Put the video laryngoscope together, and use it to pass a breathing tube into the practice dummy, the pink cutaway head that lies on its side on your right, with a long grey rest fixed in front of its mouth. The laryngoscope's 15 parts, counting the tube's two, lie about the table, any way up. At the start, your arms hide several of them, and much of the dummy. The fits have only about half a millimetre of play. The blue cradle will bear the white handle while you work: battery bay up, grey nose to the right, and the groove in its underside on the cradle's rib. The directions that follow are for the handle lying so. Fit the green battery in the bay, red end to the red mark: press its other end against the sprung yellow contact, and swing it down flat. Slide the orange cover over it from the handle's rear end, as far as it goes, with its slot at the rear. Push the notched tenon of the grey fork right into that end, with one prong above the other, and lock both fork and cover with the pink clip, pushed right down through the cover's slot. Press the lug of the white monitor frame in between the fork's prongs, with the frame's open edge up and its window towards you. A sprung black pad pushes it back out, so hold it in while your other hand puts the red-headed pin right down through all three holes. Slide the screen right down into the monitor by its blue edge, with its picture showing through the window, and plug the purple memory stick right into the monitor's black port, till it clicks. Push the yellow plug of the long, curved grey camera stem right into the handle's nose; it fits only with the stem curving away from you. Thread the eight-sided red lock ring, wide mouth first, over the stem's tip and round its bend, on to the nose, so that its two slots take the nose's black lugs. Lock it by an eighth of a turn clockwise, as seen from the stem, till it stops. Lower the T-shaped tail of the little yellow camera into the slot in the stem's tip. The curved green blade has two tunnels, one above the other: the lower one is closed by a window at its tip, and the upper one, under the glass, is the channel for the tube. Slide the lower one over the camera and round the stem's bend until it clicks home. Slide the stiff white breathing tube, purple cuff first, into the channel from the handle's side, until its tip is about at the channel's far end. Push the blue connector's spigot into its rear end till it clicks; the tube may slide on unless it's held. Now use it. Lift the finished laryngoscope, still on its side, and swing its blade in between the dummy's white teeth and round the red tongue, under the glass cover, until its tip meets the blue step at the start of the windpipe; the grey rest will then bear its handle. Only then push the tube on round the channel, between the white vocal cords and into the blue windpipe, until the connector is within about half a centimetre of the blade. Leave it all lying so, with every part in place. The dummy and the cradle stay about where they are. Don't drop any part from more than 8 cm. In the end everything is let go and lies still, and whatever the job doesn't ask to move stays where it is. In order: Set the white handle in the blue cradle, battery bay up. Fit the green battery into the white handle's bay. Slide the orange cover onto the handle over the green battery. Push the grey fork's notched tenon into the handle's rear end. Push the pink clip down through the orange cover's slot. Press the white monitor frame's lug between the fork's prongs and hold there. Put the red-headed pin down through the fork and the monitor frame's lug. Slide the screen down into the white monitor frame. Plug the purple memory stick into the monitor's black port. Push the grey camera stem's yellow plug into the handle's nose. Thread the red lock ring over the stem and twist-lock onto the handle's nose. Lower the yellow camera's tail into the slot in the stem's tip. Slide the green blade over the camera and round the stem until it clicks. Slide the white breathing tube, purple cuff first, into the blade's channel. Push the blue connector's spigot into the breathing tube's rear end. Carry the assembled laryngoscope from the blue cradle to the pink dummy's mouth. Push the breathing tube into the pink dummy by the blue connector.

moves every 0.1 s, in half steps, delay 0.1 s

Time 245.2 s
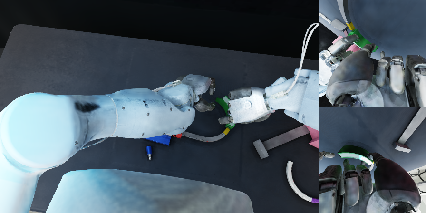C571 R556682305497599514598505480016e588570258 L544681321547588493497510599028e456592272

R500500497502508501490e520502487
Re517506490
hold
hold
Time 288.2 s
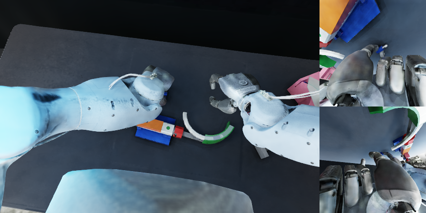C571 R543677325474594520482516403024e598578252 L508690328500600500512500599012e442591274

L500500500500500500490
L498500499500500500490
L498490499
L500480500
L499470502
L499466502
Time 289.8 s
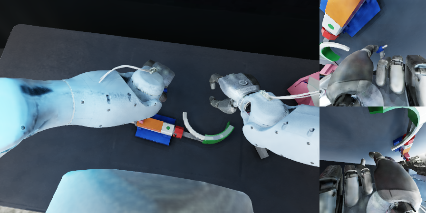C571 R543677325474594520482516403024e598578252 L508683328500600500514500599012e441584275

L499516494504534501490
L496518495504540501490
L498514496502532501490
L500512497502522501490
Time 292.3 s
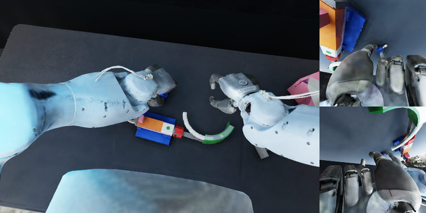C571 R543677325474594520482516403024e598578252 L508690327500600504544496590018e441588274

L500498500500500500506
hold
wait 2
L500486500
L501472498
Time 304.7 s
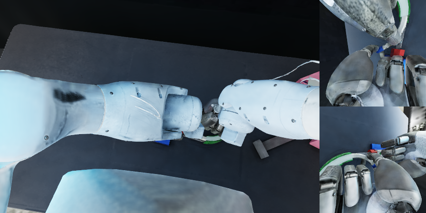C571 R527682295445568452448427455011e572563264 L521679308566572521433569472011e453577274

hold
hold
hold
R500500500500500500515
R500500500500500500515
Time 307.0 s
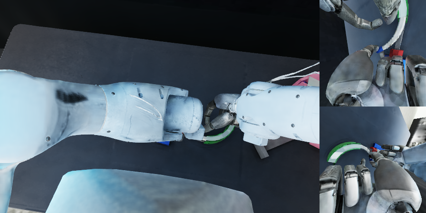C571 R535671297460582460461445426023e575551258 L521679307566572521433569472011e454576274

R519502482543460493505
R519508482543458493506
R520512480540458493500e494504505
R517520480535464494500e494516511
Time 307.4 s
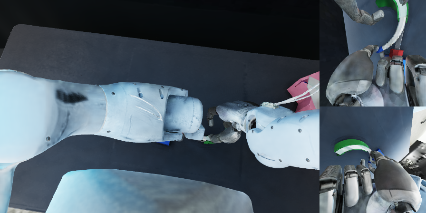C571 R540672294475595481490478403030e573548257 L521679307566572521433569472011e454576274

R515524484532470494500
R511522488524476495500
R509516492517482498500
R504508495508492499500e514512501
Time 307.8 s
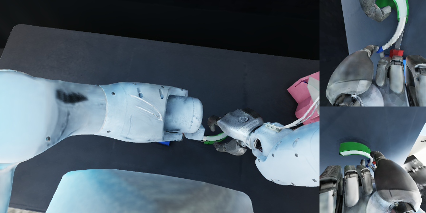C571 R543676291481598498510500401031e571552260 L521679307566572521433569472011e454576274

R501504498e522504494
R501500498
hold
hold
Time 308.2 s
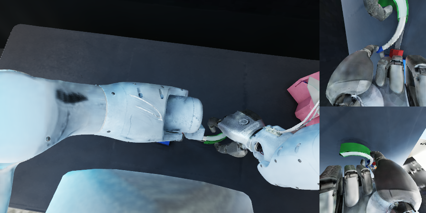C571 R543677291482598499512502401031e572553260 L521679307566572521433569472011e454576274

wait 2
R500510500
R499520502500500497500
R497530500
R496536499500498497500e526536505
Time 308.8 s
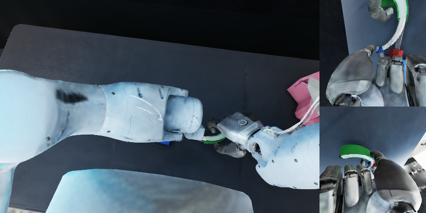C571 R543680291483599499512501401031e572556261 L521679307566572521433569472011e454576274

R496530499e538532499
R500522500
R498510499500500500487
R498502499500500500487e510504497
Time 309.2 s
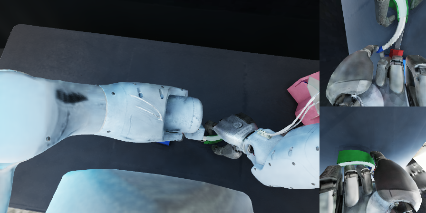C571 R542685290484599499513501401029e576561262 L521679307566572521433569472011e454576274

R500500500500500500494e510502497
hold
hold
hold
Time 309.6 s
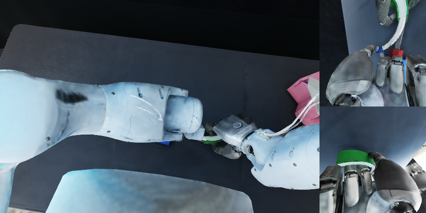C571 R542685290484599499513501401019e577561262 L521679307566572521433569472011e454576274

hold
R500500500500500500481
R500500500500500500481
R500500500500500500486
R500500500500500500486
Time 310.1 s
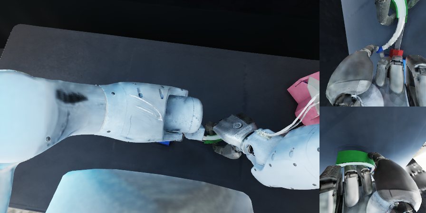C571 R542685290484599499513501401016e577562262 L521679307566572521433569472011e454576274

R500500500500500500486
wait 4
R496500499504506501490 L500498497501496498491
R493502500508512503490 L496496495502494501491
R491502498505514504490e525514494 L495498496
R491500498502514501490e533512490
R496500499500508500490 Le512488497
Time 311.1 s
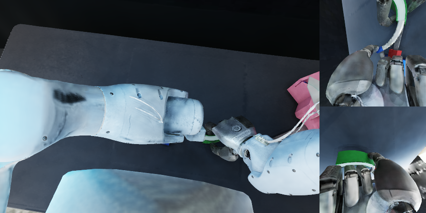C571 R541685290483598504505505400016e578563262 L521679307565572523433569471011e453576274

Le512488497
hold
hold
hold
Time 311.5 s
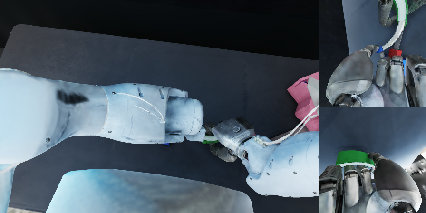C571 R541685290483598504503505400016e580564261 L521679307565573523433569471011e455575274

L500500500500500500515
L500500500500500500515
L500500500500500500513
hold
hold
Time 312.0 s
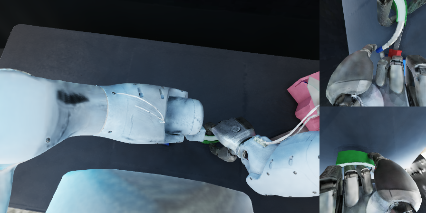C571 R541685290483598504503505400016e580564261 L521679307565573523433569471022e455575274

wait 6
R500500500500500500516
R500500500500500500516
R500500500500500500512
hold
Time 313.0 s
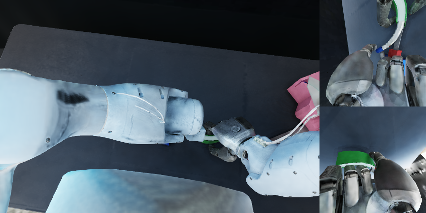C571 R541685290483598504503505400026e580564261 L521679307565573523433569471022e455575274

hold
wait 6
R503484500 L494486498
R503468500 L488470496
R495450504500502500500 L480448500506504499500
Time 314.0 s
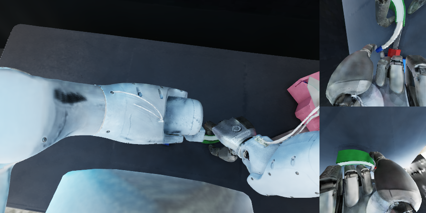C571 R541683290483598504503505400027e581562260 L520677306565573523433569471022e453572273

R486438505497506500500e530454463 L474432501511510498500
R448444516492514504506e517470478 L472414514526526495500e467410480
R415456526489522504506 L473402522538540493500e466400472
R398476529486524505516 L467400530539544494500
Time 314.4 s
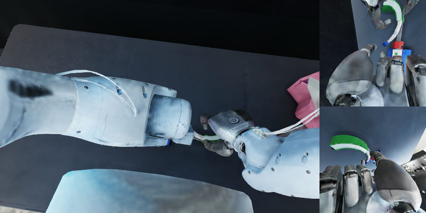C571 R536673292482598502497502400029e584555255 L516665306569569523432572485022e447561272

R396490529486524505514 L462404534537546498500
R408506523488522506511e428514536 L456412539533548502500
R420516520489518504505e422516534 L451418541531550506500
R441518515493512502500 L454440538528552509500
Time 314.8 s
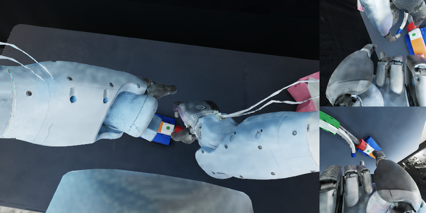C571 R513671298477597496477491403046e572557262 L507642314577563513437570534022e439542263

R458520509494508501500 L459462534523552512500
R479512504e461500508 L468488529519546514500
R496502499e464484501 L476504522516540515500
R499498502 L485510514510530513500e498508506
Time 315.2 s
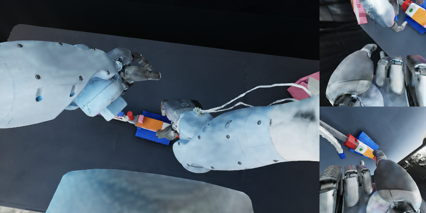C571 R506674300476597494472487405047e563559265 L500636321572569496450556566022e437536259

L490508510508522509500e495508506
L494504505504510505500
hold
hold
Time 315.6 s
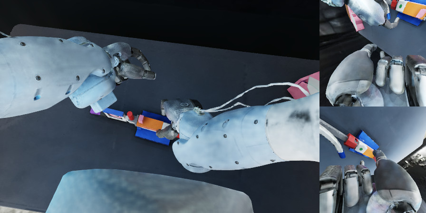C571 R506674300477597494473487405047e561558265 L498637322567573490456550574022e437537259

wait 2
R500512500
R498522499
R495534496
R494542498
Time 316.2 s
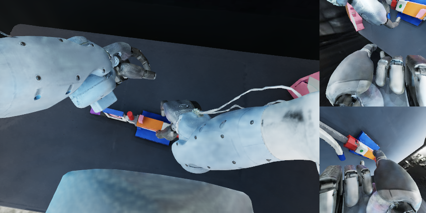C571 R506677300476597494472487405047e560561266 L498637322567574490456550574022e437537259

R494536498e477524510
R496526499e480516507
R498514499500498500483
R500504497500500500483
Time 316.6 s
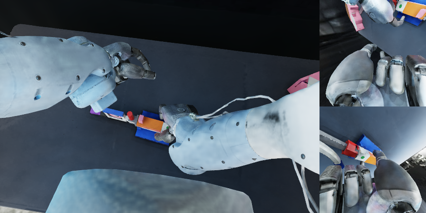C571 R505683300476597494473487405044e557565268 L498637322567574490456550574022e437537259

R500500500500500500492
hold
hold
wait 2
R500500500500500500484
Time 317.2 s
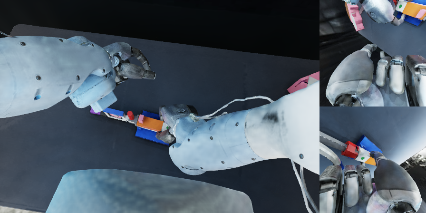C571 R505684300476597494473487405031e557566268 L498637322567574490456550574022e437537259

R500500500500500500484
R500500500500500500489
R500500500500500500489
R500500500500500500489
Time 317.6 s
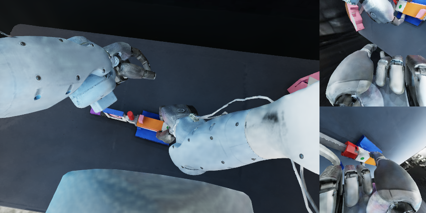C571 R504684300476597494473487405029e557565268 L498637322567574490456550574022e437537259

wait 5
R500486500
R500474500
R500468500
R500468500
R499480502
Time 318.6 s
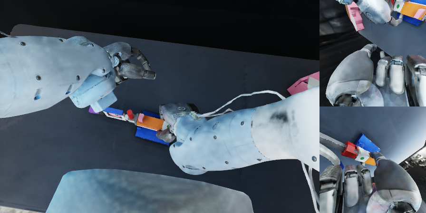C571 R505679299476597494473487405029e558562267 L498637322567574490456550574022e437537259

R499494502
hold
hold
R506484502
R512470504500502500490
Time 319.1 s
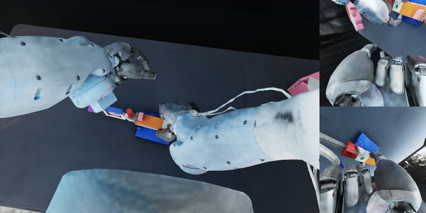C571 R505677299477597494473487405029e559560266 L498637322567574490456550574022e437537259

R538474516500510500490
R563486523500516500490
R579496525501518498490e526484489
R581500526501518498490e520486490
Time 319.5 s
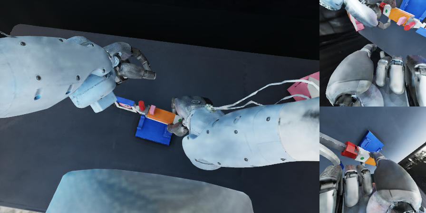C571 R515673303476597495465487407029e565556263 L498637322567574490456550574022e437537259

R581500529501518498490
R584500528501518498490
R582502527500518500490
R582502527500520500490
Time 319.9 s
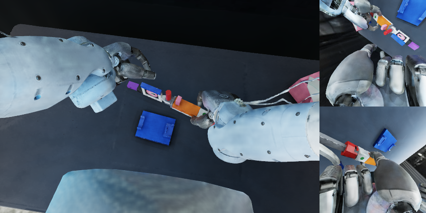C571 R533673308477597499453488413029e571554261 L498637322567574490456550574022e437537259

R582504527501520498490e520498493
R582506527501518498490e518500493
R581510529501516498490
R582516527500518500490
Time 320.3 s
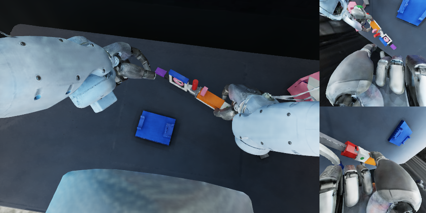C571 R550674314478598502441489420029e577555259 L498637322567574490456550574022e437537259

R572518521500516500490
R562520517498514499490
R545516514498510499490
R532512511500508500490
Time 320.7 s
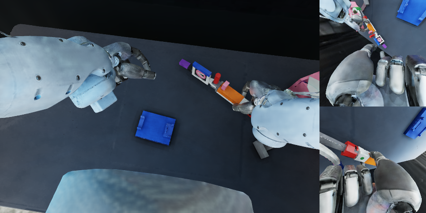C571 R565678318479598504433489427029e582559259 L498637322567574490456550574022e437537259

R515506506
R504502501
hold
hold
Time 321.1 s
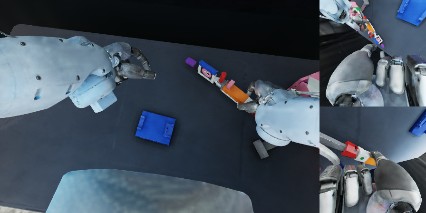C571 R568680319480598504431489429029e583561259 L498637322567574490456550574022e437537259

R507498500501492498490
R516498502501486498490
R521500498500482500490
R521500496500478500490
R513500492500484500490
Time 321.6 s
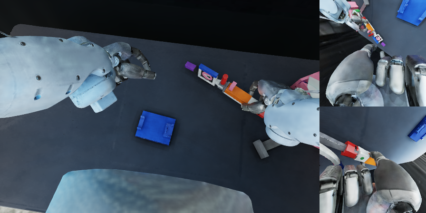C571 R571680319479598502439489421029e584560258 L498637322567574490456550574022e437537259

R504498491500488500490
R500498493500494500490
hold
hold
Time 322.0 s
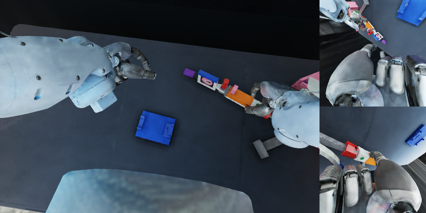C571 R572679317479598501445489417029e585560257 L498637322567574490456550574022e437537259

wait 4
R500500490501492498490
R498500479501482498490
R501500466500472500490
R504500458500468500490
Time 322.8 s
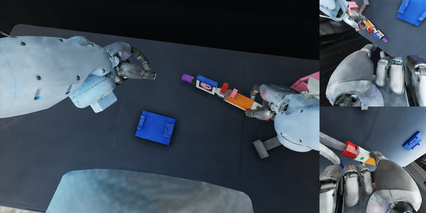C571 R572679314480598499453490412028e586559256 L498637322567574490456550574022e437537259

R508500456500466500490
R510500457500466500490
R514500458500466500490
R516500459500466500490
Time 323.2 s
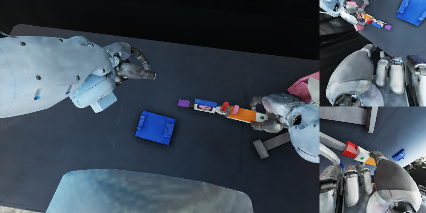C571 R573679305481598494477490403028e587557254 L498637322567574490456550574022e437537259

R520500460500466500490
R522500461500464500490
R522500467500468500490
R519500472500474500490
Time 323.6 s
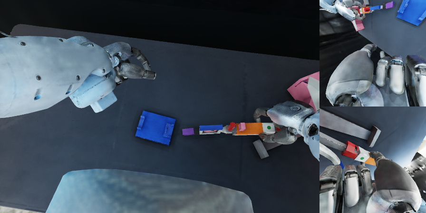C571 R577679297483598490502490401028e589557253 L498637322567574490456550574022e437537259

R513500480500480500490
R511500486500486500490e520504487
R506502492500494500490e520502487
hold
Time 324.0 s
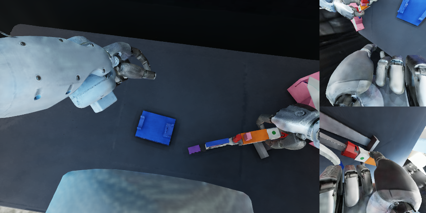C571 R580679293484598488516490402028e591558252 L498637322567574490456550574022e437537259

hold
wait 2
R506500492498492499490
R512500487500484500490
R516500485500482500490
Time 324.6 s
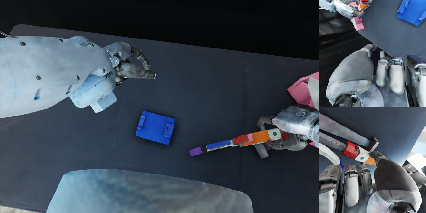C571 R581679292485598487520490402028e593558251 L498637322567574490456550574022e437537259

R516500485500484500490
R515500486500484500490e528506479
R516500485500484500490e534508475
R517498488502484501490
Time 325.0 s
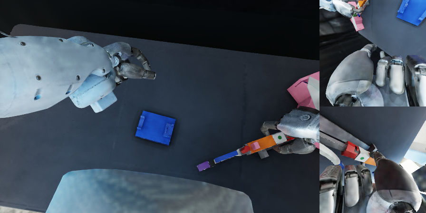C571 R584680288487598485532490406028e596559249 L498637322567574490456550574022e437537259

R515500486500482500490
R509500492500490500490
Re513502490
Re510502490
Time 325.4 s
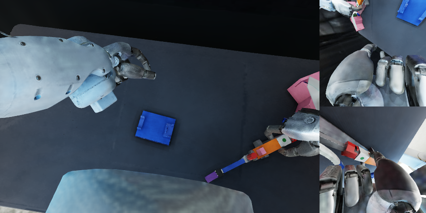C571 R587679286488598484540490409028e598560247 L498637322567574490456550574022e437537259

hold
hold
hold
R500504500
R500508500
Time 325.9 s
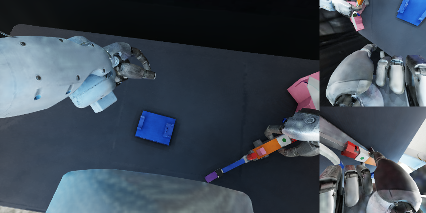C571 R587680286488598484540490409028e599560246 L498637322567574490456550574022e437537259

R499506502
Re509502492
Re509502492
hold
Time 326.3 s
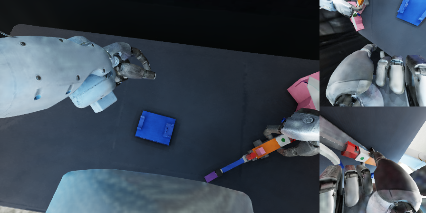C571 R587680287488598484540490409028e600561246 L498637322567574490456550574022e437537259

hold
hold
R501500498500500500517
R501500498500500500517
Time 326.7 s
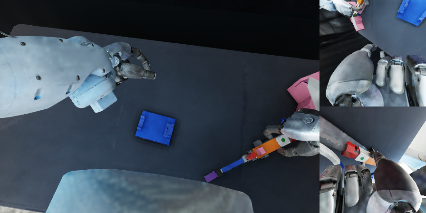C571 R587680287488598484540490409029e600561246 L498637322567574490456550574022e437537259

R500500500500500500512
hold
hold
hold
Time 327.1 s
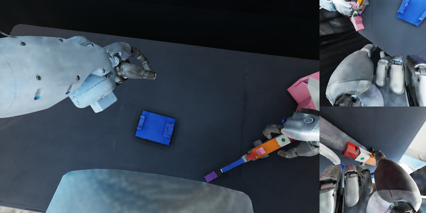C571 R587680287488598484540490409041e600561245 L498637322567574490456550574022e437537259

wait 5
R502482501
R503466502
R506442512495506494500
R507424518488512489500
R509424532478522476500e473438482
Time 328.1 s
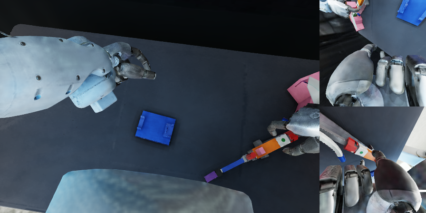C571 R588671288490598481537486408041e598554244 L498637322567574490456550574022e437537259

R513432540466532465500e457446500
R512454544463536462492
R512478544465536464492
R510502540463536462489
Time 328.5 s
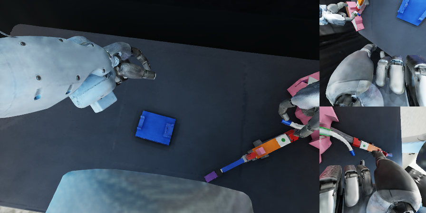C571 R591660296506591458507458410038e589546246 L498637322567574490456550574022e437537259

R510514540463534462494
R508534536467530468500e457572563
R509548532470528470500e468592556
R507546520477522478500
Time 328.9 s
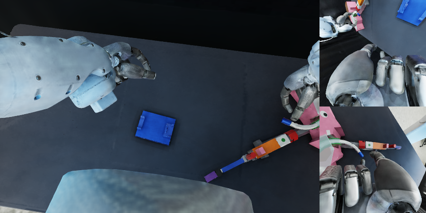C571 R594664304515574434473439426029e577556259 L498637322567574490456550574022e437537259

R501538516485514486500
R501520508492506494500
R500506503
hold
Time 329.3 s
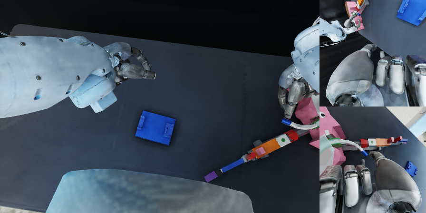C571 R594670307515566426461435435029e573568265 L498637322567574490456550574022e437537259

hold
hold
R500510493
R501518488501500498500
R502528487
